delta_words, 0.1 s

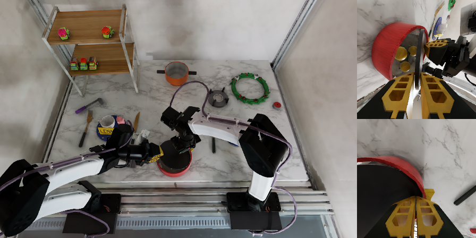R 36 792 319, 0 100 1, 88 0 48, 0. L -64 759 279, 84 52 13, 48 -84 24, 8. Camera 850, 1 86 50, 100 -1 0

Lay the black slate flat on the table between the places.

R right 2 up 2 near 3 tipnear 1 L close 8
